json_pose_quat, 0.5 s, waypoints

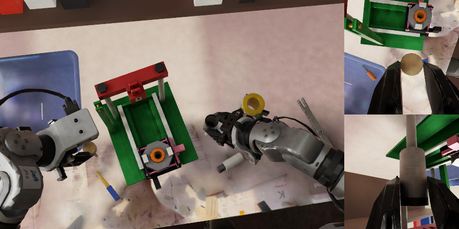R 302 -79 115, 43 53 -73, -77 64 2, 28. L 249 162 225, 16 -45 -88, -93 -38 3, 23. Camera 107 22 899, 27 -3 -96, -9 -100 0
{"right": {"position": [0.302, -0.079, 0.115], "rotation": [0.329, -0.390, 0.845, 0.162], "gripper": 0.028}, "left": {"position": [0.249, 0.162, 0.225], "rotation": [0.149, 0.806, -0.537, 0.197], "gripper": 0.023}}

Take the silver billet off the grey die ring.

{"right": {"position": [0.301, -0.081, 0.089], "rotation": [0.329, -0.397, 0.841, 0.160], "gripper": 0.000}, "left": {"rotation": [0.149, 0.807, -0.537, 0.197], "gripper": 0.000}}
